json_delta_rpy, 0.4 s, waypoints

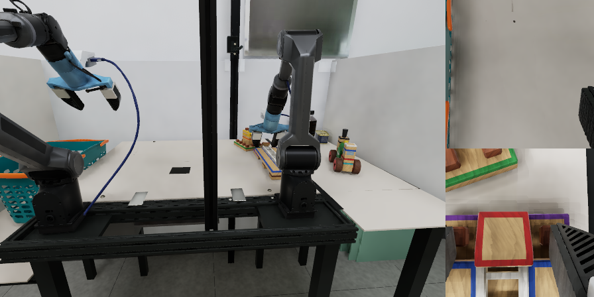R 402 -321 42, 48 0 -88, -1 -100 0, 59. L 219 272 237, 67 -7 -74, -9 -100 1, 95. Camera -494 -54 318, 95 -8 -31, -9 -100 0

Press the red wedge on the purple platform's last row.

{"right": {"position": {"x": 0.8, "y": -0.1, "z": 0.8}, "rotation": {"roll": 0.0, "pitch": -0.1, "yaw": 0.0}, "grip": 0.18}, "left": {"position": {"x": 0.1, "y": 0.1, "z": 0.4}, "rotation": {"roll": 0.3, "pitch": 0.0, "yaw": -0.1}, "grip": 1.00}}
